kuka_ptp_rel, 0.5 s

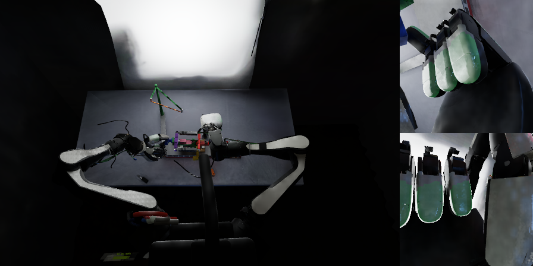R joints -11 -74 33 109 78 -147, 382 -27 183, 6 54 -84, -100 9 -2, 0, tips 31 78 64, 35 55 70, 15 70 -3, 30 67 -19, 44 66 -31. L joints 41 -45 55 -34 35 -67, 388 156 124, 56 -81 -14, -23 1 -97, 17, tips 7 -95 85, 7 -51 88, 16 -80 19, 36 -79 13, 54 -79 7. Camera -132 25 1203, 46 -3 -89, -1 -100 2

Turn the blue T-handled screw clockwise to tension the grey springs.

L: PTP_REL {A1 6.75, A2 1.20, A3 -7.77, A4 15.79, A5 -17.16, A6 -19.92}
L: GRIP(0.0)
L: SET_thumb({thumb_x 0.2, thumb_y 1.0, thumb_z -0.3})
